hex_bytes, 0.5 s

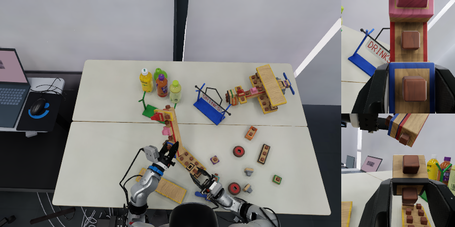R 83 910 190, -71 -29 63, 68 -9 72, 31. L -1 813 280, 52 -4 85, 67 -61 -43, 31. Camera 1048, -1 90 44, 100 2 0

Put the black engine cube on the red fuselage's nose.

7ED7368645AD87FBACCD87F47F47FF81B7E57F5CBB
